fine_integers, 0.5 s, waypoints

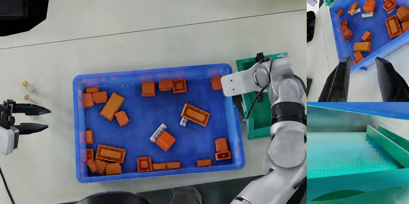R 353 -306 17, 27 2 -96, 95 17 27, 15. L 263 161 156, 5 -86 -51, -74 32 -60, 29. Camera 75 -42 932, 26 -2 -97, -9 -100 0
35278,-30565,1739,18841,22535,2820,1513,26259,16133,15572,10155,-22363,12998,2888

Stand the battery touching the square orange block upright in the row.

33963,-30644,7154,18766,22624,2632,0,24708,10187,15377,5301,-25853,11541,2970
